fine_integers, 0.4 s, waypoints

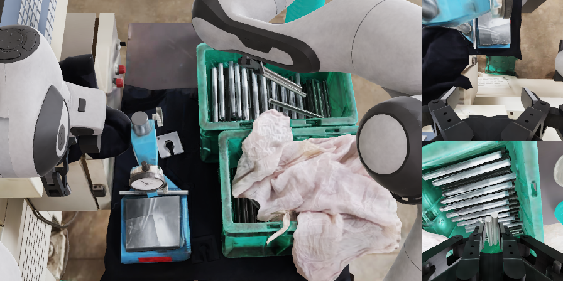R 610 -96 191, -10 -25 -96, 97 -25 -3, 18. L 331 236 298, -1 0 -100, -100 0 1, 85. Camera -117 4 1222, 47 0 -88, -1 -100 0
60969,-9567,19135,23482,18322,-3549,1843,33071,23633,29756,22190,-22146,-77,8494

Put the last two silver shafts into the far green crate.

61233,-12523,15396,22344,19370,-2910,0,33070,23632,29756,22190,-22146,-77,8494
